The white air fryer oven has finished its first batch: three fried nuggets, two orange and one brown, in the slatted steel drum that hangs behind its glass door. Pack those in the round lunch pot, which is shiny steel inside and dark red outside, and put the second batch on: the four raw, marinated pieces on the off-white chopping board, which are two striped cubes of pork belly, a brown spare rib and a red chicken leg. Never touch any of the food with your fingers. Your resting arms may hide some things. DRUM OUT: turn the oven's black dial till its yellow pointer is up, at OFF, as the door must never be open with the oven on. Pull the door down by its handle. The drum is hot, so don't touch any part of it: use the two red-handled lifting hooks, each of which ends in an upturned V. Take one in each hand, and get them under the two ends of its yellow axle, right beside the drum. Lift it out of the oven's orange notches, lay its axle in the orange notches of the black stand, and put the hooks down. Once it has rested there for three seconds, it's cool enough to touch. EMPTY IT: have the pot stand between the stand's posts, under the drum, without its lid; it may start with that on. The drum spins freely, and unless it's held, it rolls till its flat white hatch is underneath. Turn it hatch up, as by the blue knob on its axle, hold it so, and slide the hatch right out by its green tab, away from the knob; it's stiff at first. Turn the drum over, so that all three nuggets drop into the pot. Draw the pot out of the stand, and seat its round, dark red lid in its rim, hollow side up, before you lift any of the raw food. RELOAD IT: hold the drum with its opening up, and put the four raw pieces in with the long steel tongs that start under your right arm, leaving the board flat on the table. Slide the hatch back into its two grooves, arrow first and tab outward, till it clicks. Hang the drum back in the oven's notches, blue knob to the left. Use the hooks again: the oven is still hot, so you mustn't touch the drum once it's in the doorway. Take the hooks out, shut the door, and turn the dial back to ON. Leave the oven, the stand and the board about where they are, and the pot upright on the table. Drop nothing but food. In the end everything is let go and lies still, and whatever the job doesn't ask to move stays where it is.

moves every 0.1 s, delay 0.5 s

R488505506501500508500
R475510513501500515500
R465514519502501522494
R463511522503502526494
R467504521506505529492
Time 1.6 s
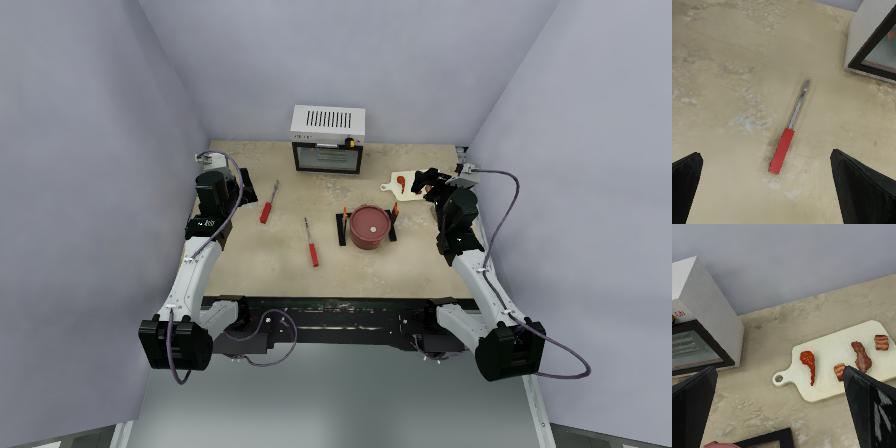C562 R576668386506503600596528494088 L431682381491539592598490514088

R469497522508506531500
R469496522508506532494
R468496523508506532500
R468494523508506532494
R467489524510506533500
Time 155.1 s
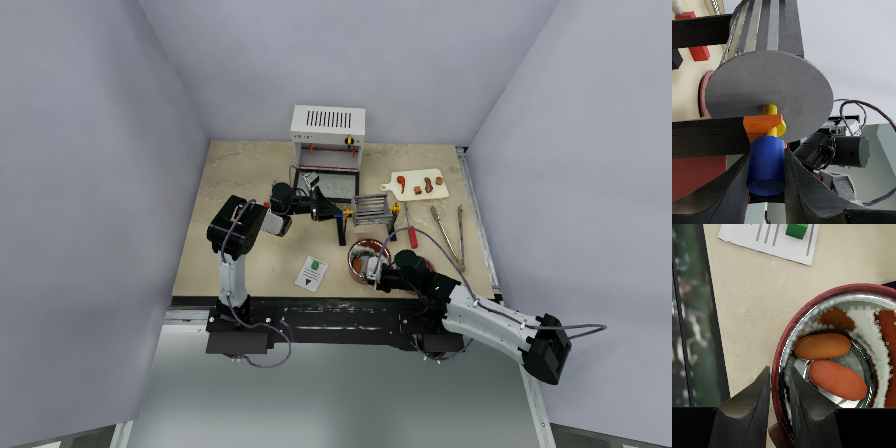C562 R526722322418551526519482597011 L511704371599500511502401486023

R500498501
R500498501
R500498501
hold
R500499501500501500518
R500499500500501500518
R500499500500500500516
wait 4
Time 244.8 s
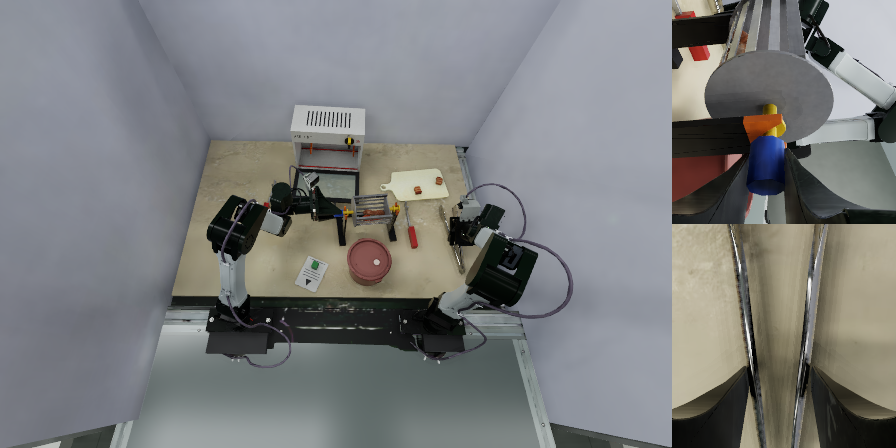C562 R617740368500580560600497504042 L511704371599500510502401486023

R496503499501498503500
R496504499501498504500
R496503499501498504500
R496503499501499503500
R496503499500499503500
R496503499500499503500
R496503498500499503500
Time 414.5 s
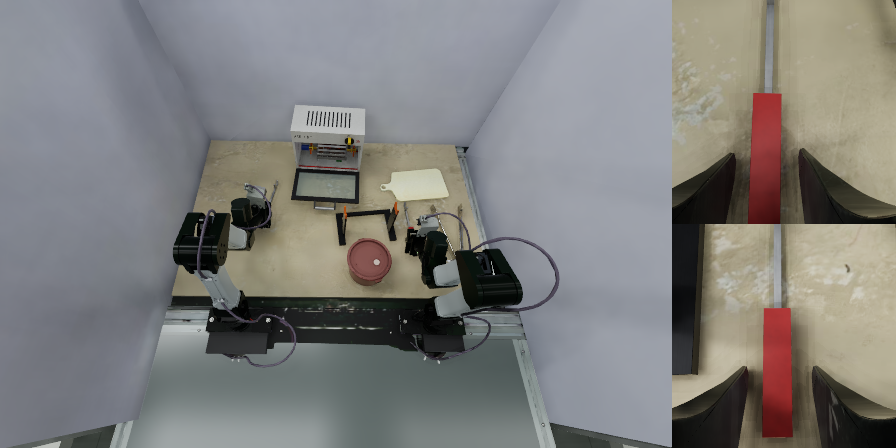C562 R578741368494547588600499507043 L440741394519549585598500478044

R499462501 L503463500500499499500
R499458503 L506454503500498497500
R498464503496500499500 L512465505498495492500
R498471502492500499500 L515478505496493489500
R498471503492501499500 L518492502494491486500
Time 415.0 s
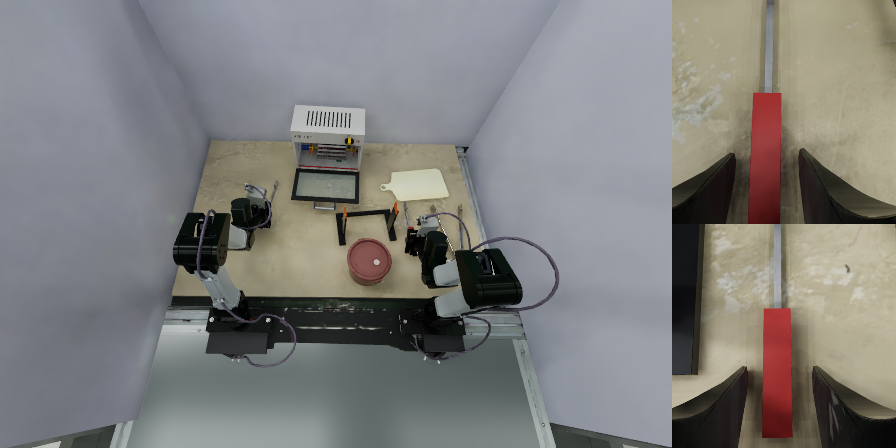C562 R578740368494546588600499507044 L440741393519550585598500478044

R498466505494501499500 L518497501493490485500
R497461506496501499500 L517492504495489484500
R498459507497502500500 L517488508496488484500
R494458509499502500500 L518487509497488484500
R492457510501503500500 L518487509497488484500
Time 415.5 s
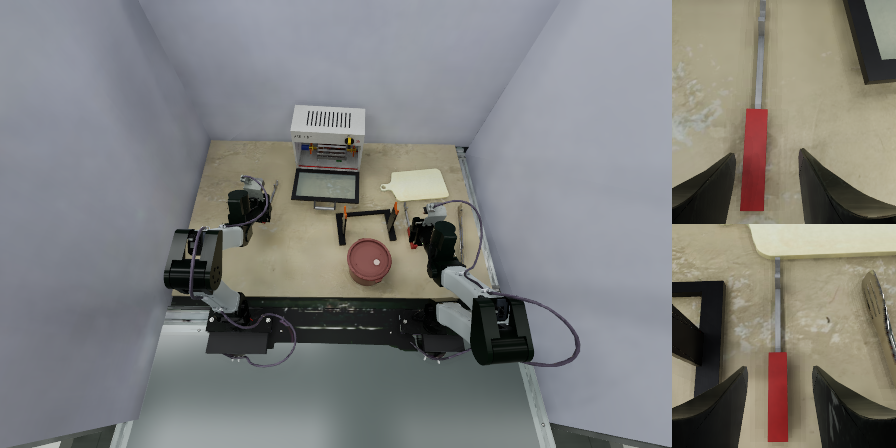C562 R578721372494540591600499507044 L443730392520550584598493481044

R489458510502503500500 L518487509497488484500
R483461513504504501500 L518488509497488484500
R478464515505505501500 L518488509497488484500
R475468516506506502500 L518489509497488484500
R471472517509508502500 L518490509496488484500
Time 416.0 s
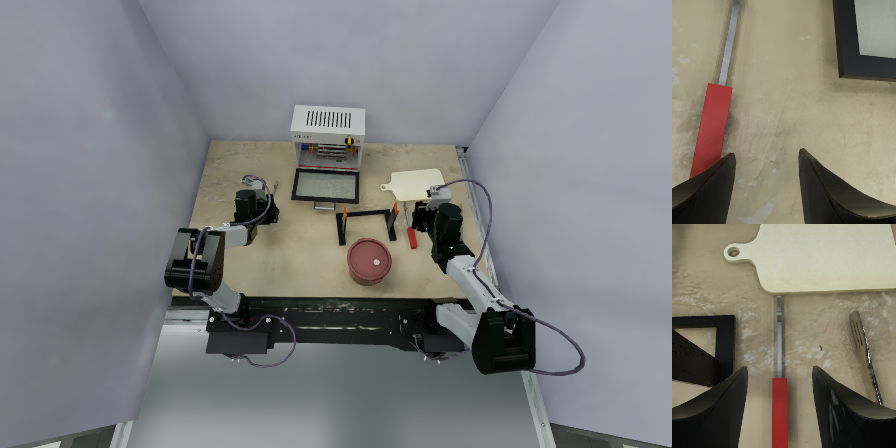C562 R576706377494540592600498507044 L449732390521557580597476492044

R470472519512509503500 L519490510496488484500
R467471521515509504500 L519491510496488484500
R466470523518510504494 L519493509495488484495
R465467524520511505494 L519495508495488484495
R464466524521510506495 L518495508495488484500
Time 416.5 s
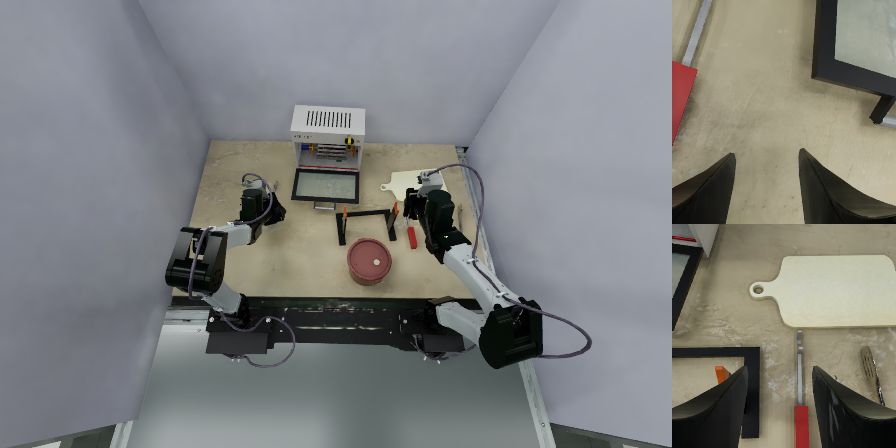C562 R567695382494535593600496508044 L456731389522559577591459505044

R464465524521510507500 L519494508495488484500
R464464524522510507500 L519494509495488484500
R463464522521510507500 L519493509495488484500
R472466530518509506500 L522493509494487483500
R482467539516508506500 L524494508493486481500
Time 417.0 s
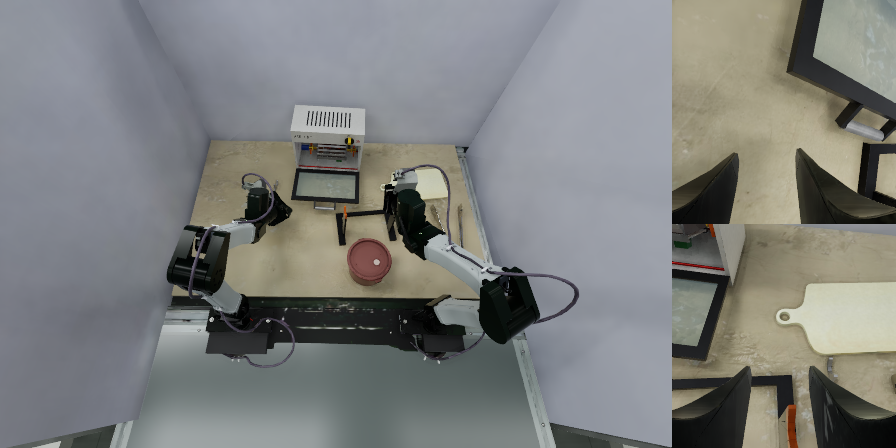C562 R551695388497525597600493505038 L463731388524562575581445519040

R493469533512507505500 L519494509495488485500
R499474520509505504500 L520494509495487484500
R502479507506503503500 L521494509494486482500
R502481504505502503500 L526493509493485479500
R502484503504502502500 L529493509493485478500
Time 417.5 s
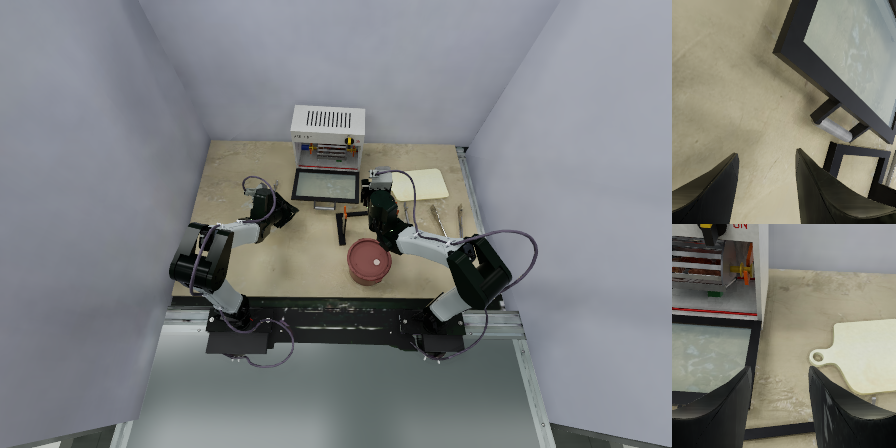C562 R536692397502508600600495499038 L470731387527564572567434533039

R502486503503502502500 L529491510493484477495
R501487503502502502500 L530490511494484476495
R501488502502502502500 L530488513494483476500
R501488502502502502500 L530487513495483476500
R501488502502502502500 L523487514497486481500
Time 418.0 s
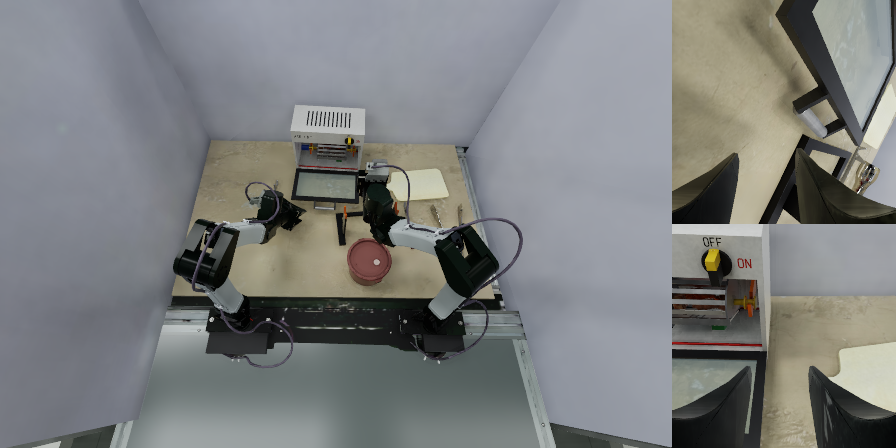C562 R534688403505501600600497495038 L477732385531567568548428549039

R501488502502502502500 L518489518500489486500
R501488502502502502500 L513492522502492491500
R501489502502502502500 L513494523503494493500
R500491502 L513494522504495495500
R500495501 L512494520505496495500
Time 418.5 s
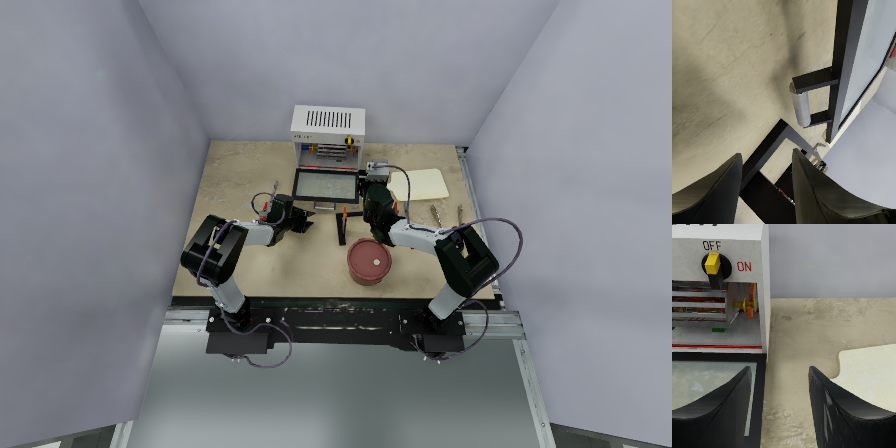C562 R534688403505501600600497495038 L487733384536568563522427565035

R500497500 L512493519505496496500
R500497500 L512494519505496496500
R500498500 L512493519504496496500
R499498500 L510491517505497497500
R499497500 L507490515505497498500
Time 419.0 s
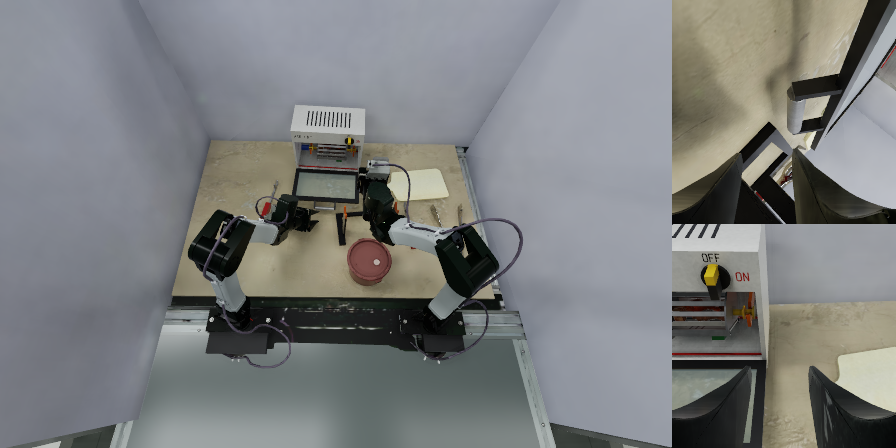C562 R535686404506499600600499494038 L490734386538568563511429570035

R499497500 L506490513505497498500
R500497500 L506490513505498498500
R500498500 L506490513505498498500
R499498500 L506491512505498498500
R499498500 L506491512505498499500
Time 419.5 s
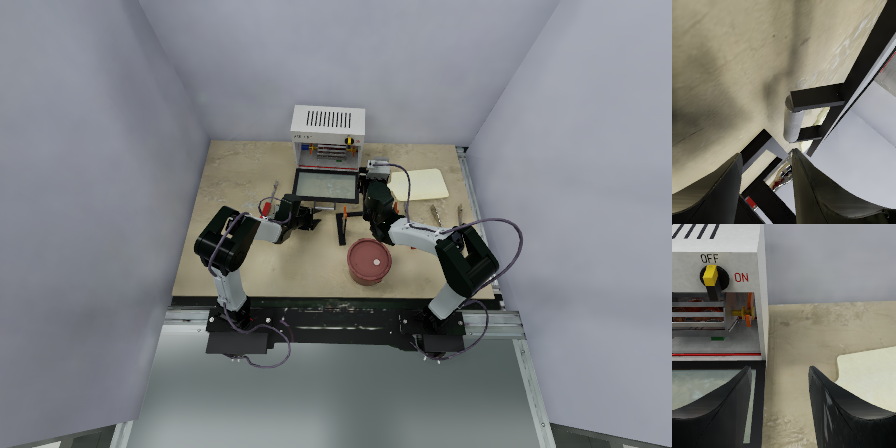C562 R535685404507499600600499493038 L492735388538567563508429570035

R500498500 L506491512505498499500
R499498500 L505492512504498499500
R499498500 L506492512504498499500
R500498500 L506492512504498499500
R500498500 L505492511504498499500
R499498500 L505492511504498499500
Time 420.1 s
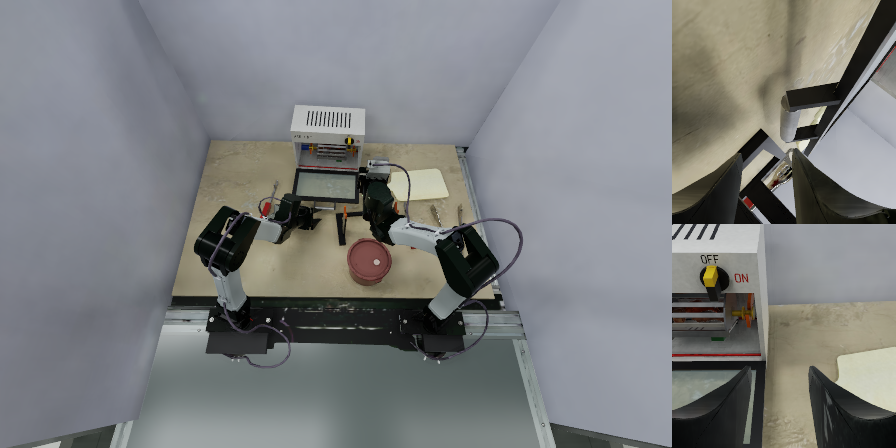C562 R535685404507499600600499493038 L492735389539566564507429570035

R500498500 L505493511504498499500
R500498500 L505493511504498499500
R500498500 L505493511504498499500
R499498500 L505493511504498499500
R499498500 L505493511504498499500
R499498500 L505493510504498499500
L504493507503499499500
L502496504
L500498502
L500498502
L500498502
L500498502
L502502506
L504506510
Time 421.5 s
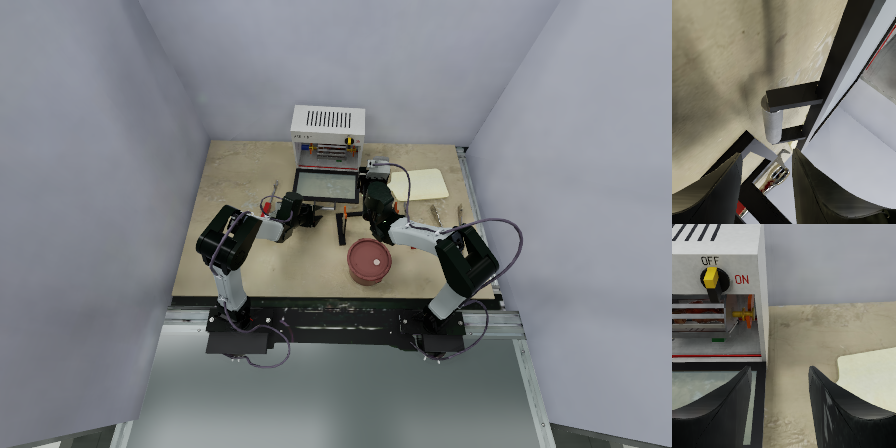C562 R535685404507499600600499493038 L494733391538564566506427568035

L505507510
L504507509
L503504507
L504503508
L503502506
L503503506
L503503506
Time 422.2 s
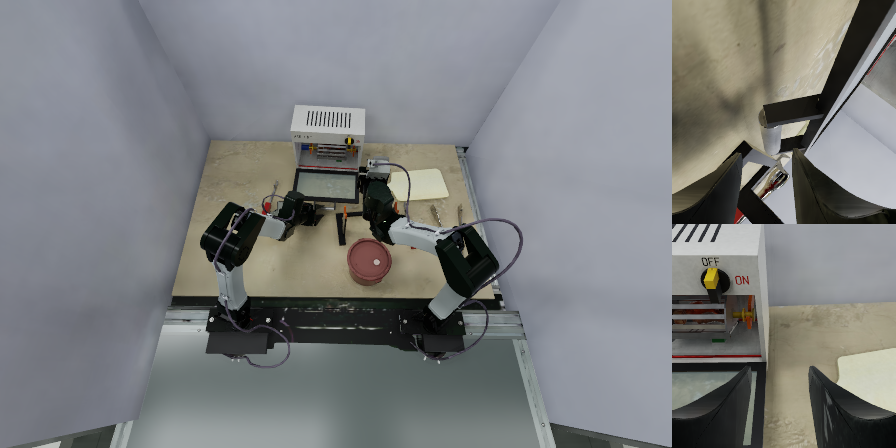C562 R535685404507499600600499493038 L495736393538564566506427568035

L504503507
L503502505
L502501502
hold
hold
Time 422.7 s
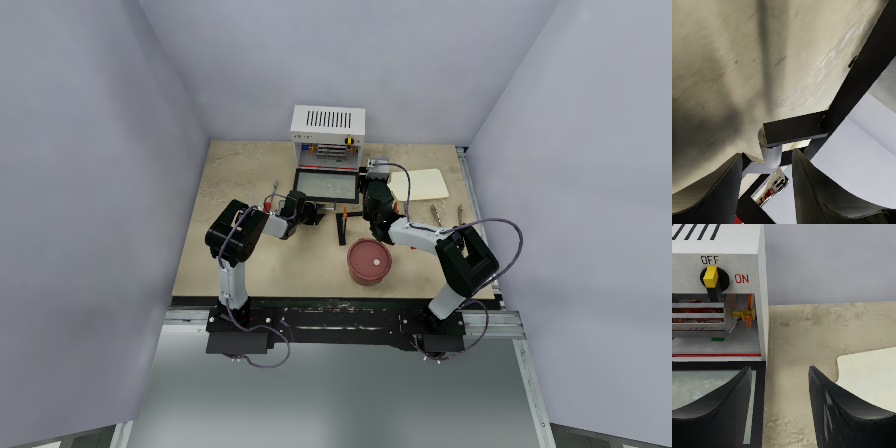C562 R535685404507499600600499493038 L496737395538564566506427568035

hold
L501500501501499500466
L501500500501499500466
L500500500500500500479
L500500500500500500487
L500500500500500500487
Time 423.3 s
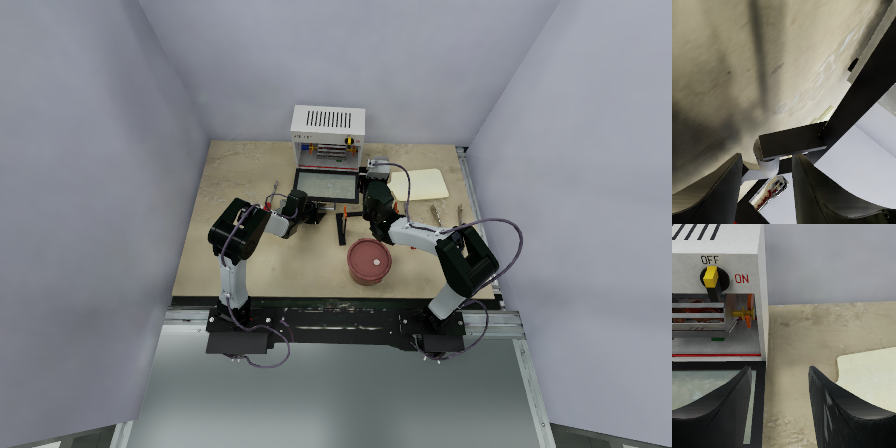C562 R535685404507499600600499493038 L497738397538564567506426568035

L500500500500500500487
L500486498502500500490
L500472496504500500490
L500459498506500500490
L499446500507500500490
L498440505508500500490
L498440510508500500490
L498442515508500500490
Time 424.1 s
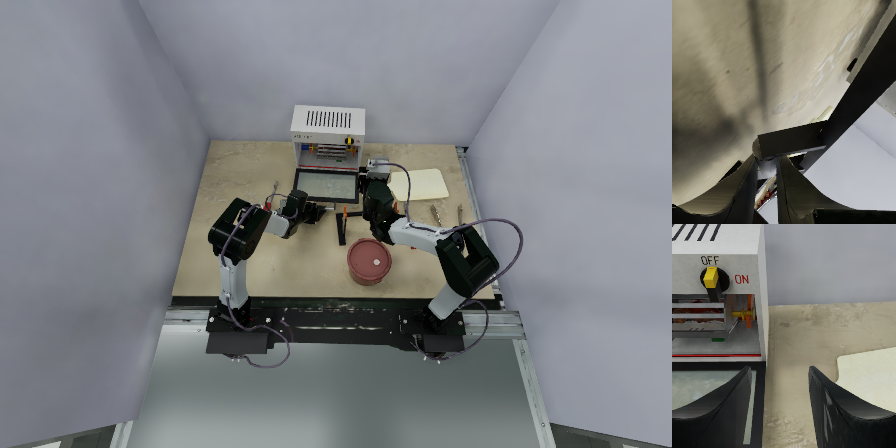C562 R535685404507499600600499493038 L497738397538564567505426567014

L499440520510500499490
L501435526512501499490
L502428533515501498490
L502433531517502498490
L502428540521501497490
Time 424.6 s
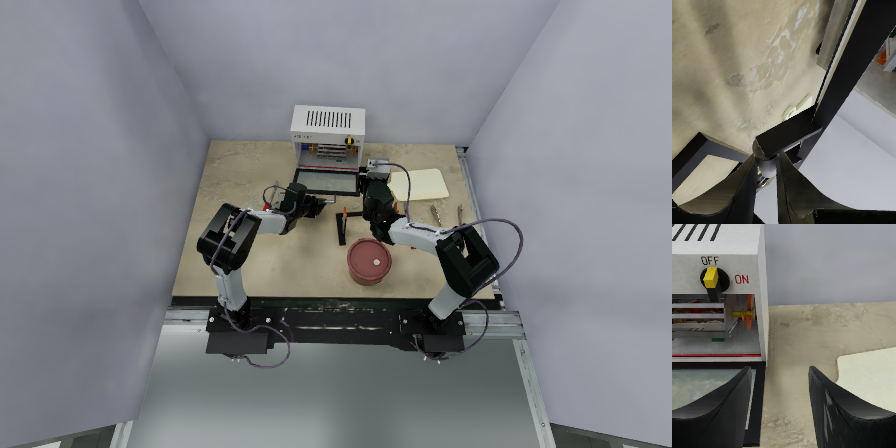C562 R535685404507499600600499493038 L497726398537562569505424565014

L502432539523501497490
L502435537524501497490
L502430546526501497490
L501436542525501497490
L502432551526501497490
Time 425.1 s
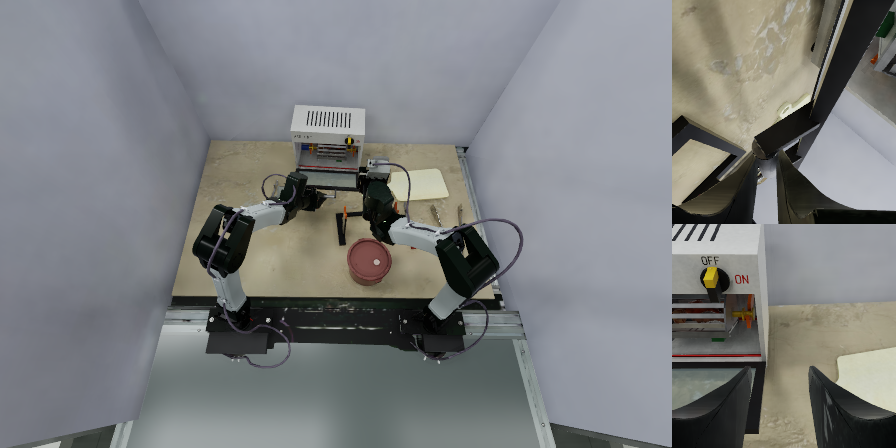C562 R535685404507499600600499493038 L497720400536567565506429570014

L501438555525500498490
L501449556522500499490
L500462551517500500490
L500477535511500500490
L500485528508500500490
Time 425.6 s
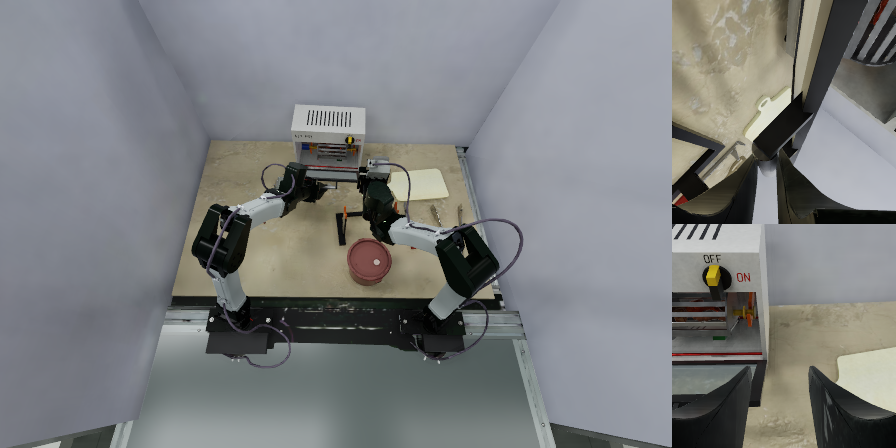C562 R535685404507499600600499493038 L498711406538562568505425566014

L500489523506501500490
L500490522505501500490
L500492520505501500490
L500494516504501500490
L500495514503501500490
